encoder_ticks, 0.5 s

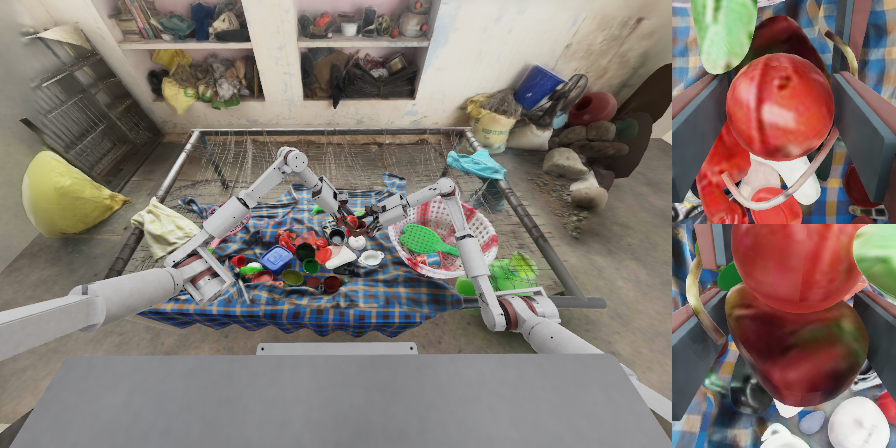R joints 134 -85 -99 -59 61 93 -76, 606 -66 189, 2 77 -64, 100 -2 0, 57. L joints -129 -97 135 -78 -46 84 40, 609 -52 221, -3 -57 -82, -100 4 1, 49. Torso joints 332. Base. Camera 117 2 839, 61 0 -79, 0 -100 0
3577,1086,920,1374,2737,3109,1183,57,583,939,3586,1159,1521,3001,2498,49,332,0,0,2048

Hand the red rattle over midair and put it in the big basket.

3577,1086,920,1374,2737,3109,1183,16,567,970,3594,1121,1489,3014,2476,66,332,0,0,2048
